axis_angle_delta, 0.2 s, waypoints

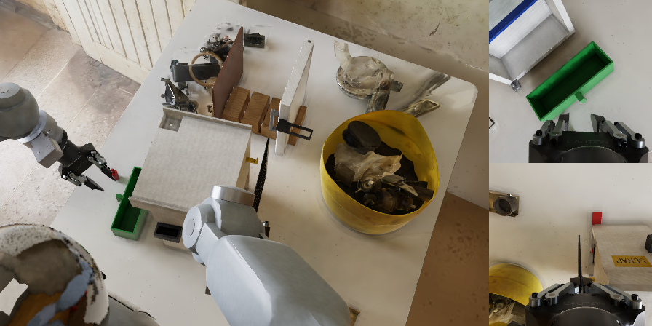R 340 -73 244, 38 10 -92, -25 97 0, 4. L 339 287 66, 12 -39 -91, -88 39 -28, 34. Camera 43 -229 1156, 40 22 -89, 47 -88 0

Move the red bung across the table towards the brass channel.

right position: 0.3 -0.6 0.0; rotation: 0.42 -0.27 -0.87 0.3; gripper: 0.0
left position: 0.3 -0.1 0.4; rotation: 0.75 -0.38 -0.54 5.3; gripper: 3.4
